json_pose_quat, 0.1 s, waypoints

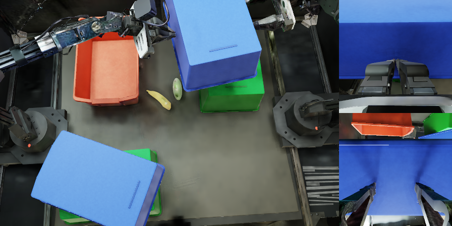R 231 -234 336, -14 98 -15, -99 -14 -1, 62. L 192 -14 326, 14 -88 -45, -99 -15 -2, 0. Camera -285 9 1061, 31 -1 -95, -6 -100 -1
{"right": {"position": [0.231, -0.234, 0.336], "rotation": [0.428, -0.575, 0.495, 0.491], "gripper": 0.062}, "left": {"position": [0.192, -0.014, 0.326], "rotation": [0.336, 0.643, -0.558, 0.403], "gripper": 0.000}}

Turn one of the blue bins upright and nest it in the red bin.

{"right": {"position": [0.201, -0.169, 0.373], "rotation": [0.432, -0.568, 0.477, 0.513], "gripper": 0.063}, "left": {"position": [0.178, 0.019, 0.361], "rotation": [0.383, 0.621, -0.553, 0.402]}}
